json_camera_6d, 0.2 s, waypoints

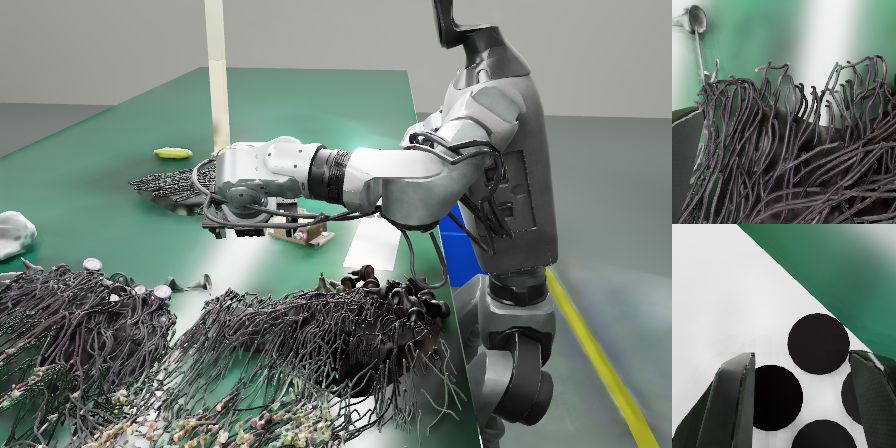R 87 -36 1284, -54 84 -5, -56 -31 77, 34. L -107 12 816, -2 38 93, 100 -2 3, 82. Camera 468, 0 -93 -37
{"right": {"position": [0.087, -0.036, 1.284], "rotation": [-0.627, -0.442, -0.641, -0.563, -0.312, 0.765], "gripper": 0.034}, "left": {"position": [-0.107, 0.012, 0.816], "rotation": [-0.029, -0.926, 0.376, 0.999, -0.019, 0.030], "gripper": 0.082}}

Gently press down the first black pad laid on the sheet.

{"right": {"position": [0.078, -0.037, 1.286], "rotation": [-0.640, -0.437, -0.631, -0.554, -0.306, 0.774], "gripper": 0.035}, "left": {"position": [-0.107, 0.012, 0.817], "rotation": [-0.030, -0.927, 0.374, 0.999, -0.018, 0.035], "gripper": 0.082}}
